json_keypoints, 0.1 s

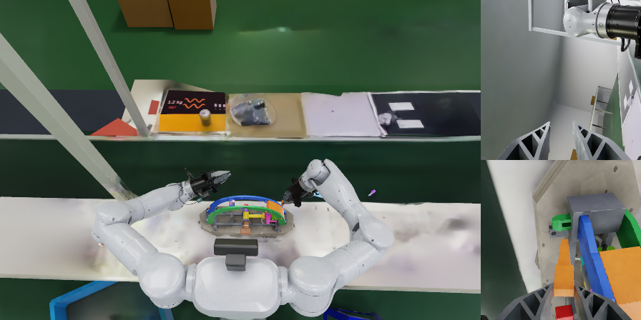R 401 -184 135, -16 52 -84, -98 -1 19, 13. L 456 63 293, 34 -91 26, -9 -30 -95, 17. Camera -124 -32 1317, 53 4 -85, 3 -100 -2
{"right": {"points": [421.0, -246.4, 235.5, 417.6, -183.4, 132.1, 384.9, -183.7, 138.3]}, "left": {"points": [415.2, 172.2, 262.2, 453.8, 57.9, 275.8, 457.2, 69.1, 310.6]}}

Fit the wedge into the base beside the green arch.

{"right": {"points": [420.3, -247.6, 232.0, 410.6, -186.4, 128.8, 390.9, -186.5, 132.5]}, "left": {"points": [415.0, 172.2, 262.4, 453.8, 58.0, 275.8, 457.2, 69.1, 310.7]}}
